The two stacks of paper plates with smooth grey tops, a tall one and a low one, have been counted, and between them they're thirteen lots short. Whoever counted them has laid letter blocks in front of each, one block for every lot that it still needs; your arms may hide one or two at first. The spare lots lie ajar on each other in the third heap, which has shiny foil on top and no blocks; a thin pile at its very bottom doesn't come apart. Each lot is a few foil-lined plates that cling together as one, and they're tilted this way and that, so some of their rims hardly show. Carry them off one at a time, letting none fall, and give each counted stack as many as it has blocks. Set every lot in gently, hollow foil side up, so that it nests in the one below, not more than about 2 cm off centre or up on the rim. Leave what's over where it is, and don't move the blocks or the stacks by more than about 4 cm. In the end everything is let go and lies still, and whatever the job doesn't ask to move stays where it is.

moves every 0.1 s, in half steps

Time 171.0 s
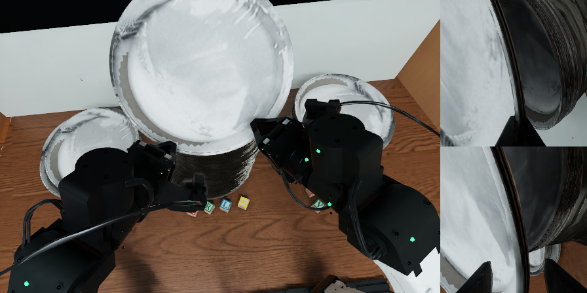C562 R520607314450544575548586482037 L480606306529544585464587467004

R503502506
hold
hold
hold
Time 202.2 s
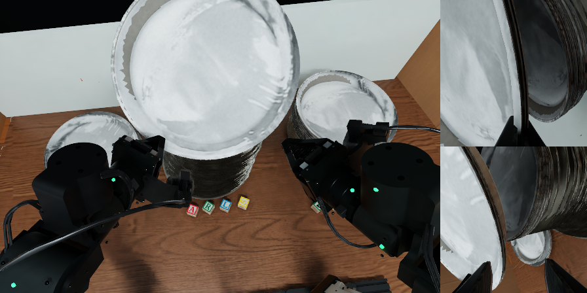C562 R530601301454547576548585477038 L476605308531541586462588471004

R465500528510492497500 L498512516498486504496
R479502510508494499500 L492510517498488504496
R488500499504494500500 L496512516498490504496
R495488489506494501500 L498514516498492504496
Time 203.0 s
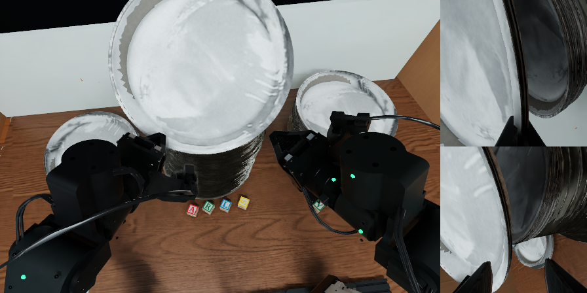C562 R527603305453545576549585480038 L476605310525542587463587469004

R496492496 L500506500
R496492498 L500504498
R500492498 L500504498
R500492500 L500504500
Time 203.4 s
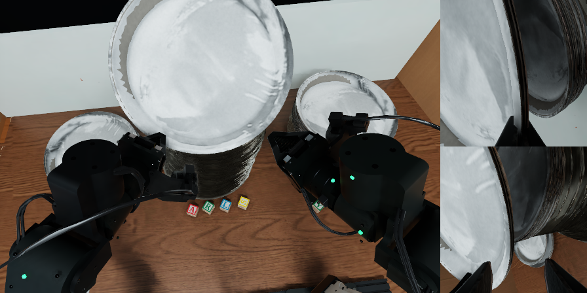C562 R526602304452545575549585481038 L475605310525542587463587469004

R500494500 L500504500
R500496500 L500504498
L500504500
L500504500
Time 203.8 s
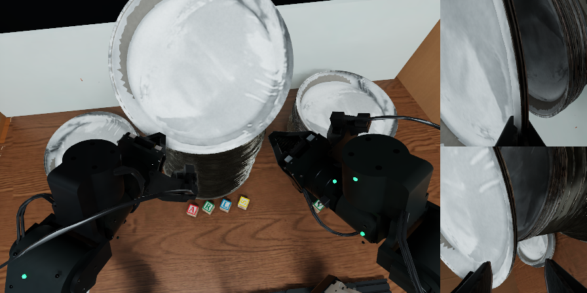C562 R526602304452544576549585482038 L475605310525542587463587469004

hold
hold
hold
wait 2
R491510523
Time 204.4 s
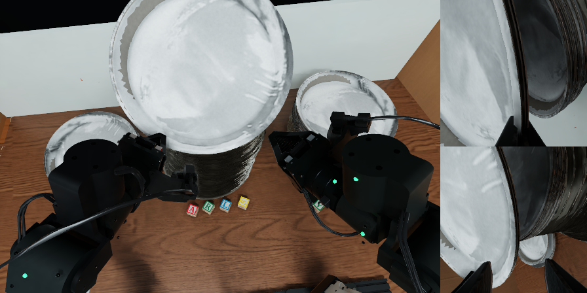C562 R526601304451543576548586482038 L475606310525543587463587468004

R483520542502500500500
R478534550
R479550546492498495500
R482538536492498495500
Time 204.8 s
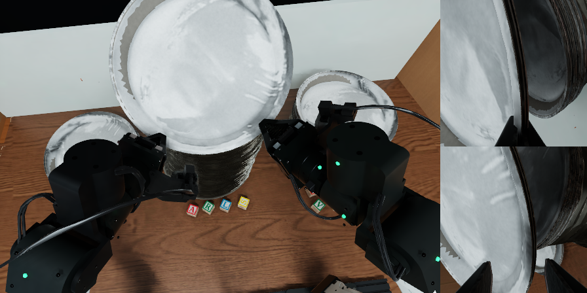C562 R522602311451540577547587485038 L475606310525543587462587468004

R482534532492498495500
R487530527492500495500
R492524519494500497500
R498520514
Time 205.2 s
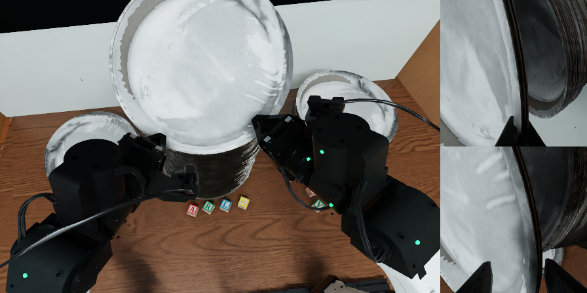C562 R520604314451541577548587485038 L475606310525543587462587468004

R499520510
R501522508494500497500
R501522508494500497500
R501522508494500497500
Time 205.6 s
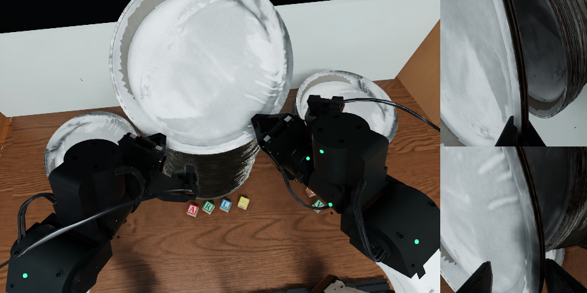C562 R520604314451541577548587484038 L476606310525543587462587468004

R501522508494500497500
R502516504
R502508502
hold
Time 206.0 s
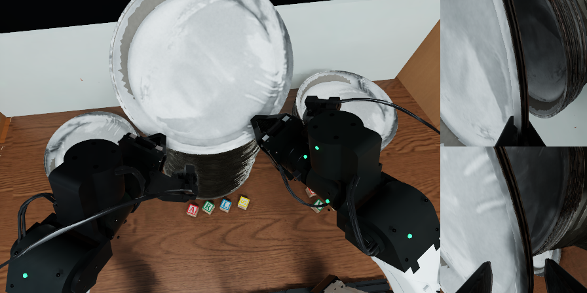C562 R520606315451543576548586483038 L476606310525543587462587468004

hold
hold
hold
R502498498500500500468
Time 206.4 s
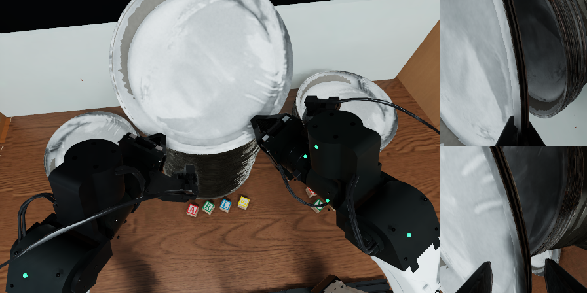C562 R520607315451543576548586482038 L476606310525543587462587468004

R502498498500500500468
R500498498500500500487
hold
hold
hold
R500496498
R498496498
R500496498
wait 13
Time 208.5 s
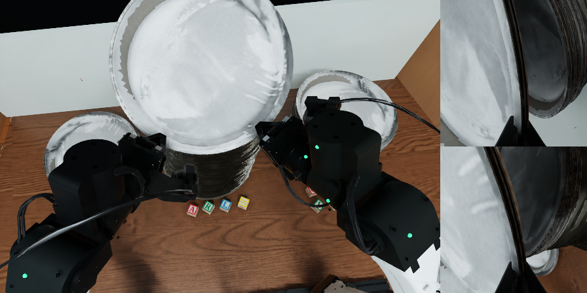C562 R520607315451544576549585482005 L476606310525542587463587468004

R500498500500500500496 L500500500500500500528
L500500500500500500528
L500500500500500500518
R498506502
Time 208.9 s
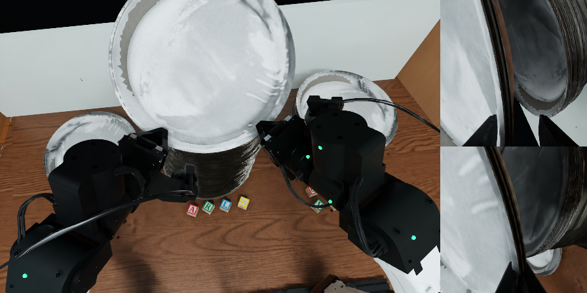C562 R520606315451543576548586482004 L476606310525542587462587469031

R498506504
R498506504
R498506502 L494492481
L490484465
L482468442
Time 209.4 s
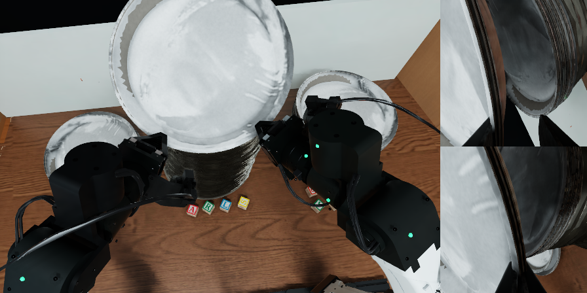C562 R520606315451544575548586482004 L475607307524546585460585465031

L480446425507498495500
R521498506 L478440425509498495500
R541496511 L477444435511496493500
R570492508498508502496 L484462464509494495500
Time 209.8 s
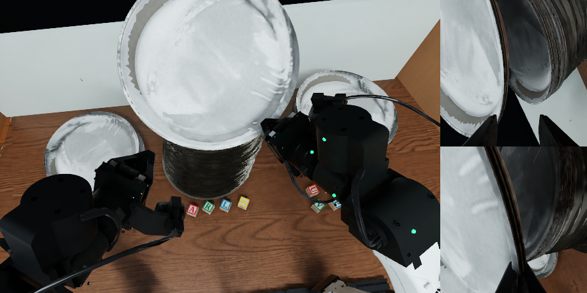C562 R525607317454545576549585479004 L472600296526544586460586468031

R585486497493514505496 L490480485504494496500
R610474490491520509496 L494490499502494496500
R624466490490526513496 L496492502
R633480501487528513496 L498492502
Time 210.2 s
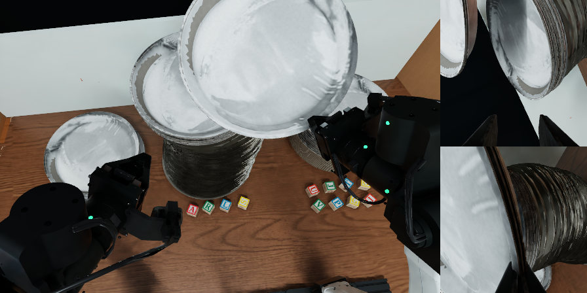C562 R547605316467550580541584464004 L472599294525543587461587469031

R629500514483528512496 L498492500
R624522528481526512496 L498494500
R621534534480526514496
R611556537480526514496
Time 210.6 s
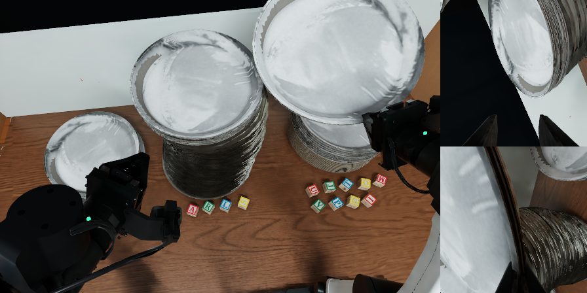C562 R570608319482558579527581447004 L471598294525542587462587469031

R602574542481528512496
R581604545478530514496
R570624544476534513496
R550638538476540513496
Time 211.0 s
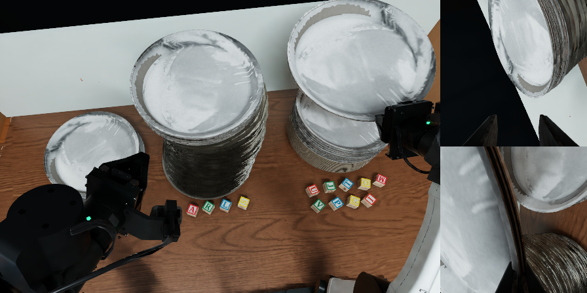C562 R587627330492567574511574434004 L471598294524542587463587468031

R539642531477546511496
R531646530475548509496
R518648534475548509496
R520642534479542508496
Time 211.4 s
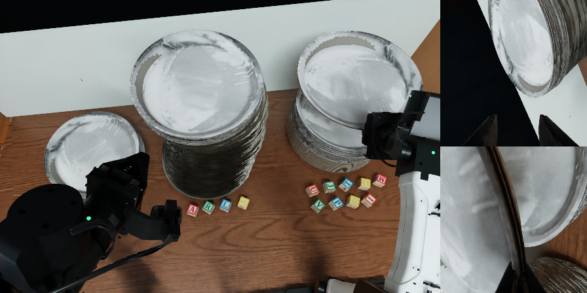C562 R591650337503575567494567426004 L471598294524542587463587468031

R525642531483538508496
R524634519485526504496
R513624506487516505496
R504596496492508503496
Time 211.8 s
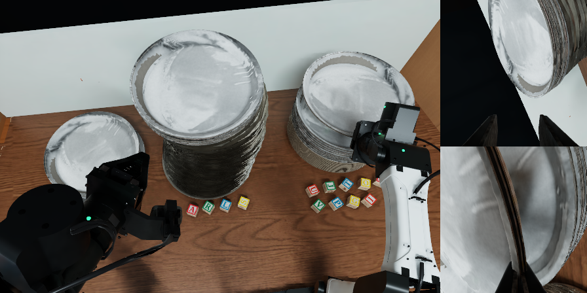C562 R594668341509578562484563424004 L471598294524542587463587468031

R499576494494506501496
R497550492494504501496
R495528491496504500496
R495516493
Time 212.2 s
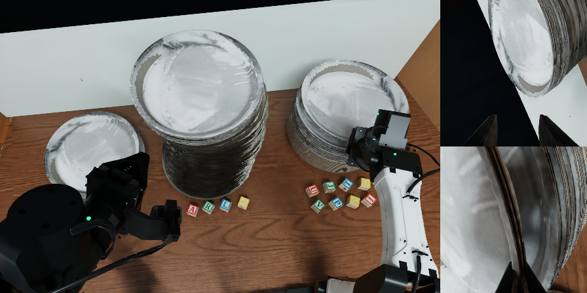C562 R595674341510579561483562423004 L471598294524542587463587468031

R495514493
R495514493
R495512493
R495508493
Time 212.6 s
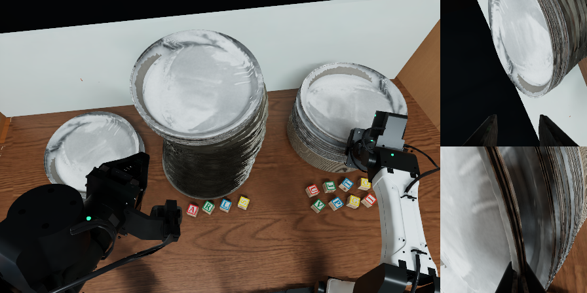C562 R594677340510579560482561422004 L471598294524542587463587468031

R496502496
R498496498
R500494498
R500494500
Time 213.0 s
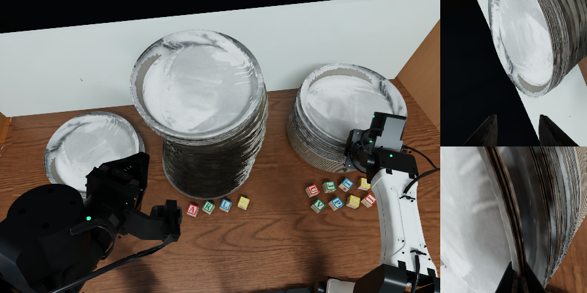C562 R594677340511579560482561423004 L471598294524542587463587468031

hold
hold
hold
R494506501
R487510505
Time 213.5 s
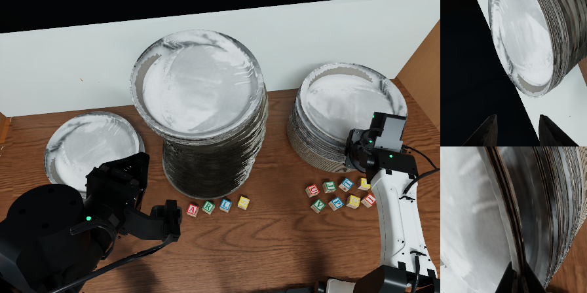C562 R594677340511579560482561423004 L471598294524542587463587468031

R488514503
R494514499
R500510498498502502514
R500502496498500500509
